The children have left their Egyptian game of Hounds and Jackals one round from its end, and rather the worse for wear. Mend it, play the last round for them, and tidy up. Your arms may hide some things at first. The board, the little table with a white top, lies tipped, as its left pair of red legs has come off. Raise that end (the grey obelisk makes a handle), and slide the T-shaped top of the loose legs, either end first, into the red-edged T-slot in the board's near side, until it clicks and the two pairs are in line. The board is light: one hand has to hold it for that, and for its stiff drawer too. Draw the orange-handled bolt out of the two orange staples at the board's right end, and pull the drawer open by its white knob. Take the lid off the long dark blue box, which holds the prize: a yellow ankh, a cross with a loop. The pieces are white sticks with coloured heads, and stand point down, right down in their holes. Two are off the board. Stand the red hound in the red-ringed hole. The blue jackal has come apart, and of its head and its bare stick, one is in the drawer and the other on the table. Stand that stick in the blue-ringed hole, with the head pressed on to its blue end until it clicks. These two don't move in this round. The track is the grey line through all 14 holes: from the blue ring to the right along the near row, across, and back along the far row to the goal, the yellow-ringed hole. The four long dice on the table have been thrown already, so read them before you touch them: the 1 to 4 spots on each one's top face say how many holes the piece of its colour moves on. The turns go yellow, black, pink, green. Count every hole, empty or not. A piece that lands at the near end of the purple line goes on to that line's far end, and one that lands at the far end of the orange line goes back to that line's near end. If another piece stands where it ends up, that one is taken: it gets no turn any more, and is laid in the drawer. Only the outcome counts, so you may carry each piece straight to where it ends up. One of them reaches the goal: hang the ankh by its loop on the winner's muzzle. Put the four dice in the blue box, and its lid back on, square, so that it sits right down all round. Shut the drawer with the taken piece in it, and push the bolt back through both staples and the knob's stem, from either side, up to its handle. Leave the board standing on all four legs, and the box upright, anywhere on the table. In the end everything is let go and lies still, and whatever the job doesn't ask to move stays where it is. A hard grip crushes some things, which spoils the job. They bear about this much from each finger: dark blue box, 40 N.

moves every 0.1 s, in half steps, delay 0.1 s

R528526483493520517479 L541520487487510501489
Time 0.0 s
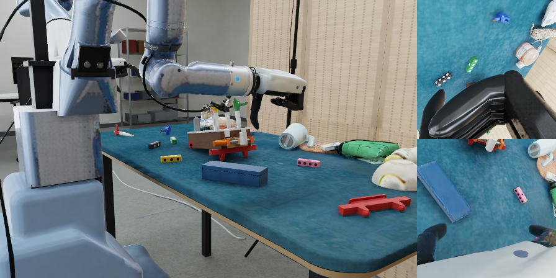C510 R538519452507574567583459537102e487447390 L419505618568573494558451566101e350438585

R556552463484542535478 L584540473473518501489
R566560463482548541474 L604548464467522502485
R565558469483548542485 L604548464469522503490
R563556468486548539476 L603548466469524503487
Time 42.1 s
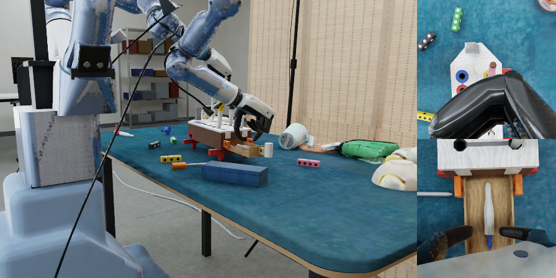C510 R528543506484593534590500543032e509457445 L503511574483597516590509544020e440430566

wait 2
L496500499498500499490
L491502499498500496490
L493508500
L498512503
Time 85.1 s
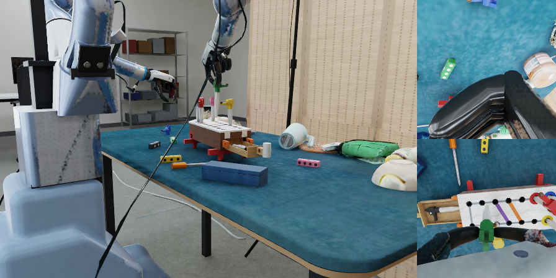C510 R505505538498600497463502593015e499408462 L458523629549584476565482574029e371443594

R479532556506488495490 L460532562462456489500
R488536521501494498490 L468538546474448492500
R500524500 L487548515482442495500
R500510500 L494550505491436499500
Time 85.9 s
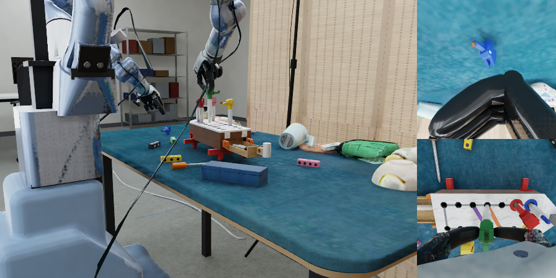C510 R501511547500600500456500590015e499415469 L449539643568573506488502599029e390457594

L503544495494450501500
L505542493494464501500
L509532501497480501500
L513528499498494499500
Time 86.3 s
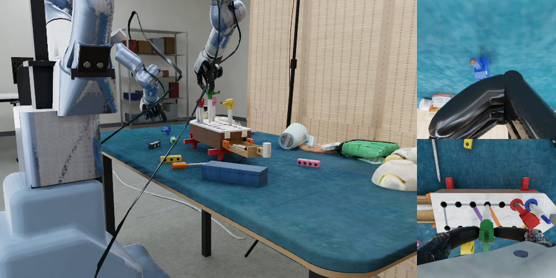C510 R501511547500600500456500590015e499415469 L450547643562574526457505590029e406468587

L509516501
L503506499
hold
hold
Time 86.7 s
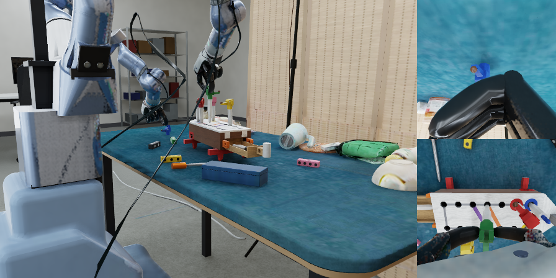C510 R501511547500600500456500590015e499415469 L451550643562574526455506589029e408470585

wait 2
R499504502
R499508502499500497490
R499512502
R498514499
R498510499
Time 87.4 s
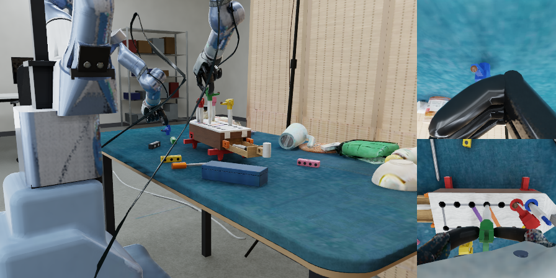C510 R501513547501600500456500590015e499416469 L451550643562574526456506589029e408470585

R503510499
R502512501
R502508501
hold
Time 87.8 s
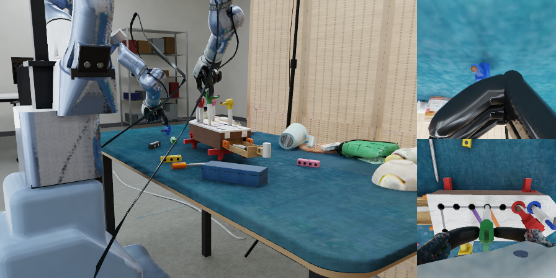C510 R500515547501600500456501590015e500417470 L451550643562574526456506589029e408470585

hold
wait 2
R500508500
R500516500
R500520500
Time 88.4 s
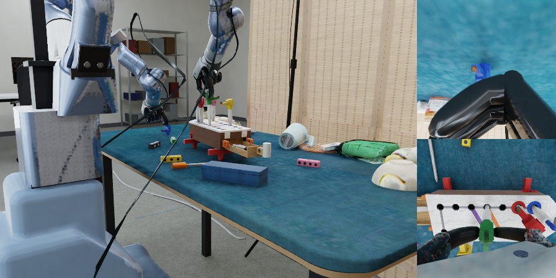C510 R500516547501600500456501590015e500418470 L451550643562574526456506589030e408470585

R502518501
R500510500500500500521
R500504500500500500521
R500500500500500500516
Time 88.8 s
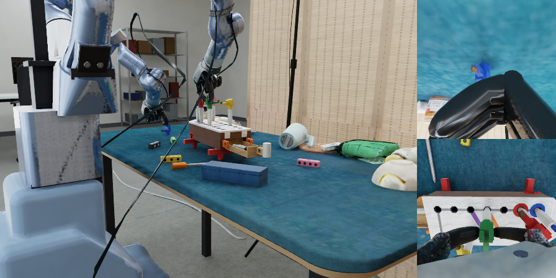C510 R501519547501600500456501590020e501421471 L451550643562574526456506589030e408470585

R500500500500500500505
hold
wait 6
R503464499 L508512503
R504430498500502500500 L514524505
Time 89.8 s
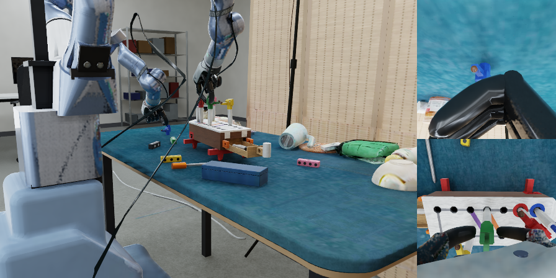C510 R500518547501600500456501590026e501420470 L451550643562574527455506589030e409470584

R541430479504524505507 L521530502
R572454455504546512507 L522530503500500500500
R594472436502560518509 L514528493
R595472439505564521508 L509526480493502500500
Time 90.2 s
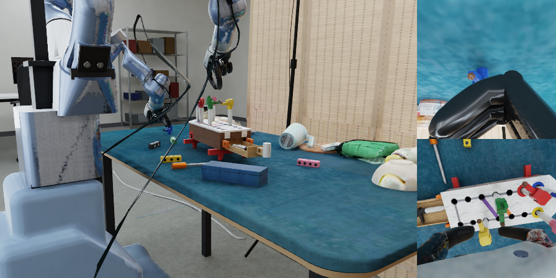C510 R510507542495600502476496597030e500411463 L453552647562573530455502589030e413473580

R500500500500500500506 L500500500500500500500
R500500500500500500500 L500500500500500500500
R505496496502508504500 L489492517
R526498484501514503500 L494506501
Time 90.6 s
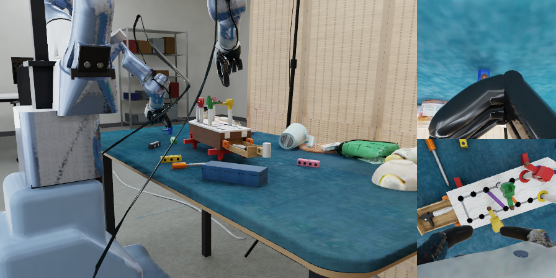C510 R516504539491599505491494599034e501410458 L453553647562573529455503589030e413473580

L502502497
hold
hold
hold
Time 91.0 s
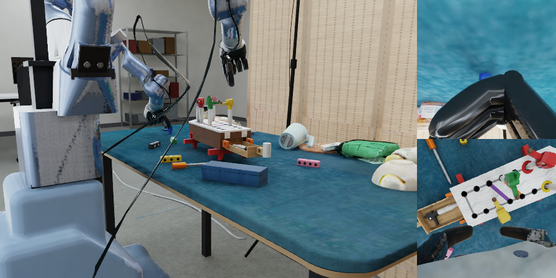C510 R518504537491599506494494600034e502410456 L453554646561573529455503589030e413474580

R514518461504520512507 L503502502500502500500
R533534423509542523507 L508504503500506500500
R543546398511554530506 L509506504499508502500
R540542402512554528500 L507508505499508502500
R540542402512554528500 L505508503499506502500
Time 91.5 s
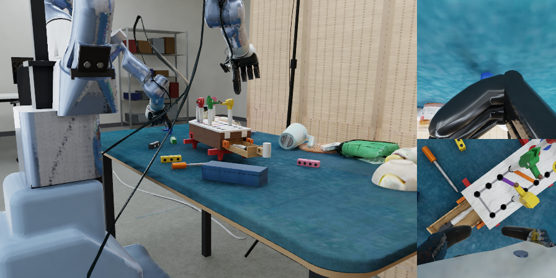C510 R524510523479596517523488597038e506414448 L455555647562574526458503591030e413474580

R540544402512554528500 L505508503499508502500
R540546402512552528500 L508508503500508500500
R539546403511552530500 L505508503500508500500
R539544403511552527500 L502504504
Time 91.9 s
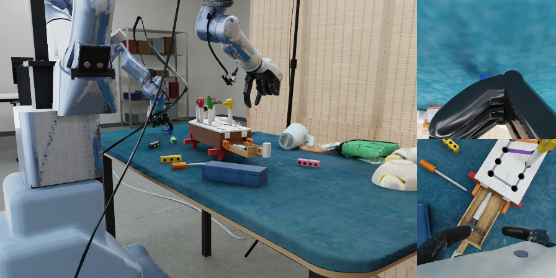C510 R532519504471589535559488580038e509422437 L456556647563574522463504593030e413474580

R539542403511552527500
R534538414510548524500
R534534422508542520500
R523522448507528514500
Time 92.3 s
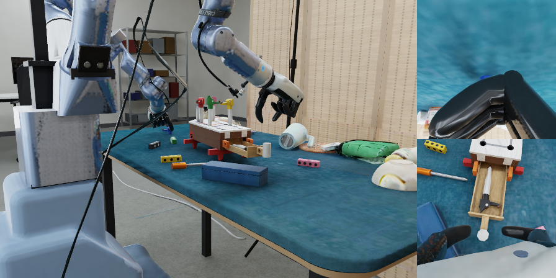C510 R539527486471580553585496553038e510429428 L456557647564574521464504593030e412474580

R516516465503516509500
R506508487502506504500
R502504494
hold
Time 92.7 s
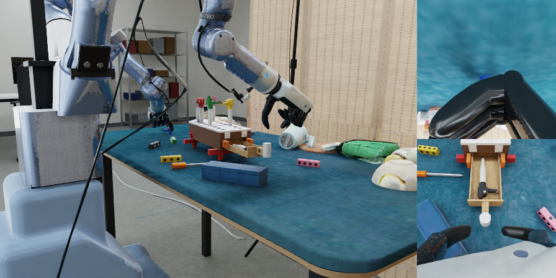C510 R542529480472577558590500544038e509430425 L456557647564574521464504593030e412474580

hold
hold
L500500500500500500467
L500500500500500500467
L500500500500500500489
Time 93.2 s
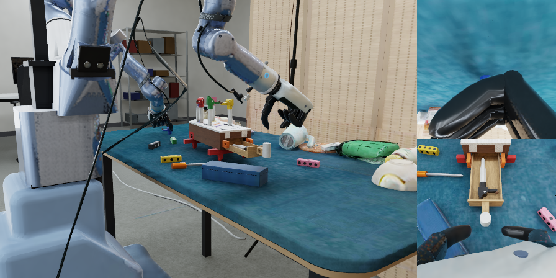C510 R542529480472576558590500544038e509431425 L456557647564574521464504593015e412474580

L500500500500500500489
L500500500500500500489
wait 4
L499468497
L501436496
L513428470499514502490
L528438437498530503490
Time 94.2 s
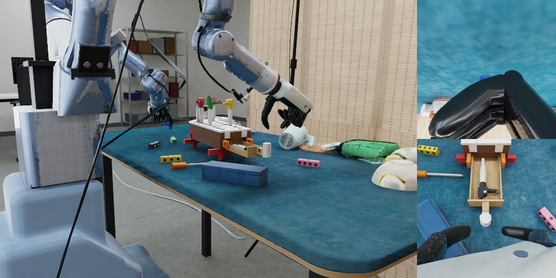C510 R542529480472576558590500544038e509431425 L457549646564574519467504594015e409469585

L539446415497540505490
L539444415497540505490
L541444412498540503490
L544446411498542503490
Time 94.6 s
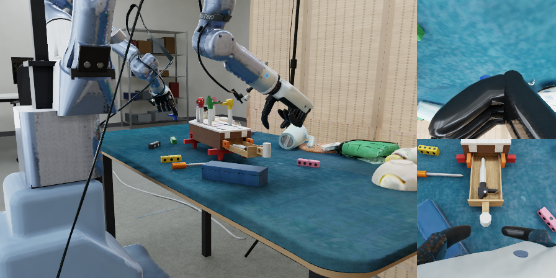C510 R542529480472576558590500544038e509431425 L466537628565576499494506600015e403459591

L542446410499540502490
L544446407498538499490
L542448403499538497490
L542446403501536496490
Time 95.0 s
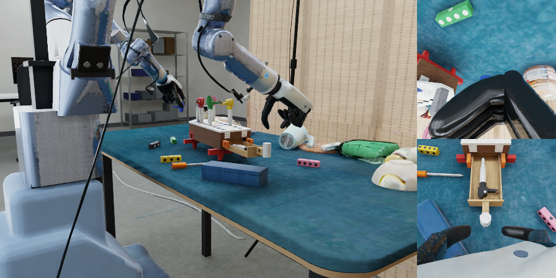C510 R542529480472576558590500544038e509431425 L474527609561577480522508597015e403452593

L542446403502534497490
L544446404501536496490
L543446401501536496490
L543448401501536496490
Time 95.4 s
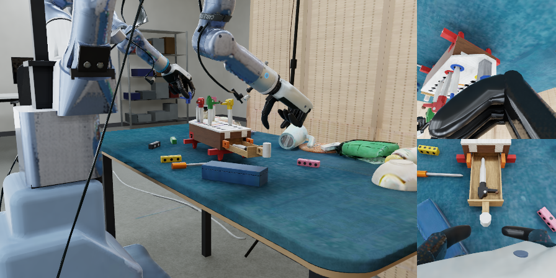C510 R542529480472576558590500544038e509431425 L482517589555576465546507589015e406446593

L541448400499534494490
L539450403499534494490
L527476436499522497490
L514502469501510498490
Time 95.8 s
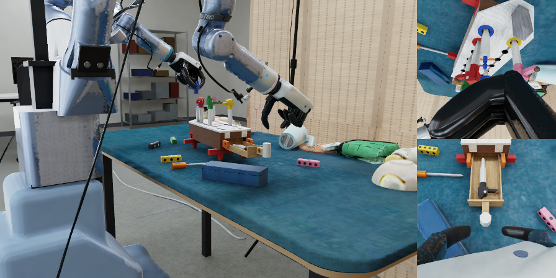C510 R542529480472576558590500544038e509431425 L490508571548574453565505576015e411442591

L504520491
L502524494
L501516498
L499506497
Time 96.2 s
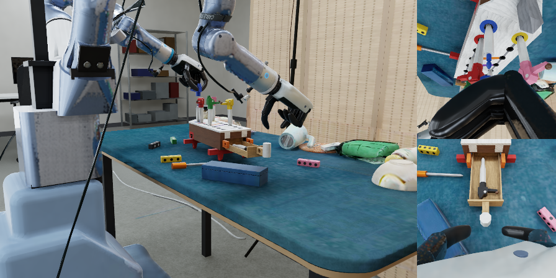C510 R542529480472576558590500544038e509431425 L491511569547574453567504574015e413444591

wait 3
L501502498
L501506498
L501508498497500501490
L501510498
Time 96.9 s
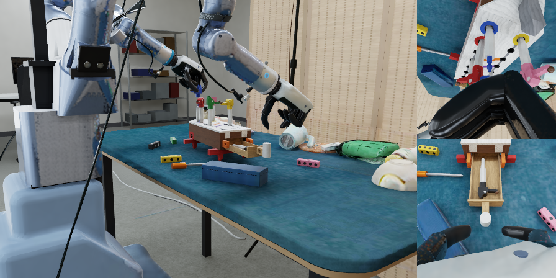C510 R542529480472576558590500544039e509431425 L491512568547574452567505574015e413445590

L501512498
L501514498
L500510500
L500510500
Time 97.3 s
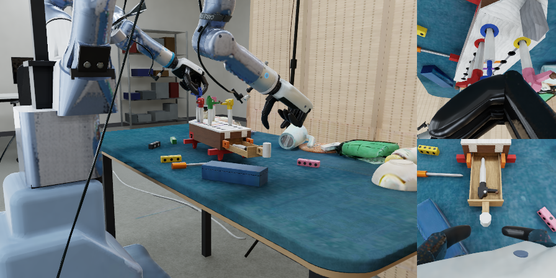C510 R542529480472576558590500544039e509431425 L491514568547574452567505574015e413446590

L500514500
L498512499
L498506499
hold
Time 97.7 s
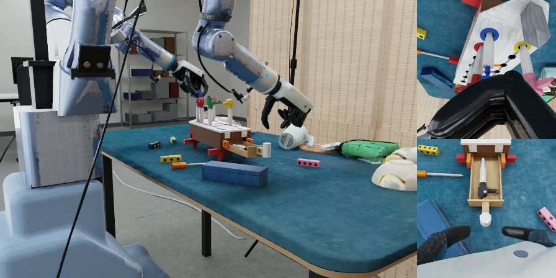C510 R542529480472576558590500544039e509431425 L491515568547574452567505574015e413448590

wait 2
L498506503502500501490
L497512505
L496514502
L497512501
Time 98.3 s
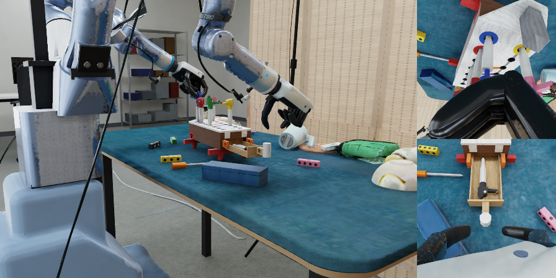C510 R542529480472576558590500544039e509431425 L491517569547574452567505574015e413448590

L497512501
L497514501
L500512500
L501512498
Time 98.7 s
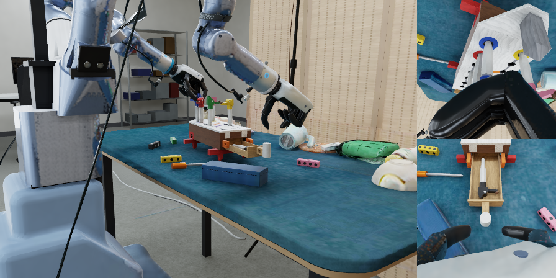C510 R542529480472576558590500544039e509431425 L490519569547574452567505574015e413450590

L501508498
L497506498
L496506499
L496506499
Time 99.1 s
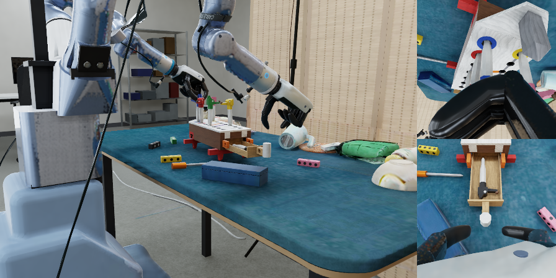C510 R542529480472576558590500544039e509431425 L491519569547574452567504574015e413451590

L496500499
L496492499
L496486499
L500480500
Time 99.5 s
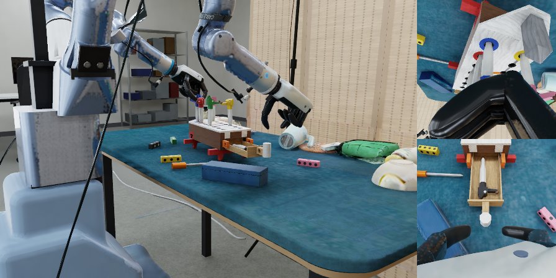C510 R542529480472576558590500544039e509431425 L490519569547574452567506574015e413450590

L504484501
L504492501
L503496499
L503496499
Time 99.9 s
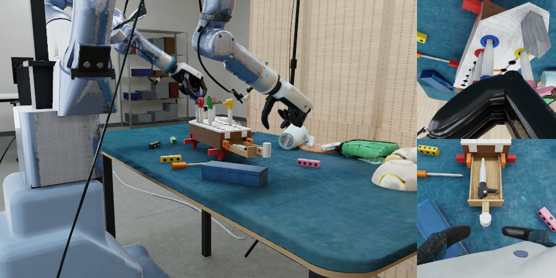C510 R542529480472576558590500544039e509431425 L490517569546574452567506574015e413448590

L503496499
L503496499
L503496499
L503496499
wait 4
L500508500502500501490
L500516500
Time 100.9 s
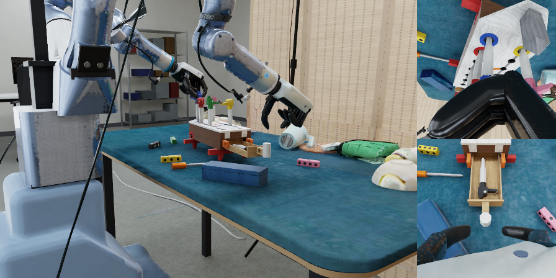C510 R542529480472576558590500544039e509431425 L491517569547575452567505574015e413448590

L498514499
L498506499
hold
hold
